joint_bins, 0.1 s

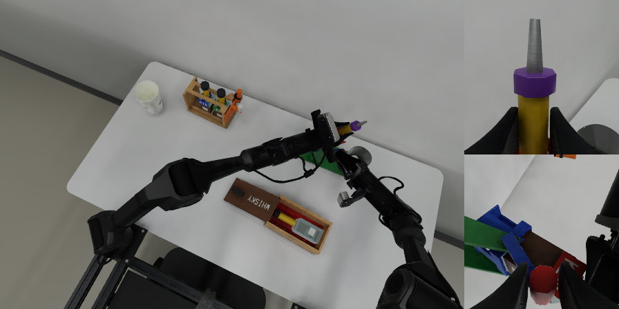R joints -11 117 -65 -82 -63 -58, 462 -198 169, 56 80 -24, -2 30 95, 22. L joints -43 143 -121 12 -12 3, 522 -178 220, 71 -70 -11, -70 -67 -23, 20. Camera 109 -19 869, 31 14 -94, 42 -91 0

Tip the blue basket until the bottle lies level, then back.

128 128 128 128 128 128 55 128 128 128 128 129 128 0
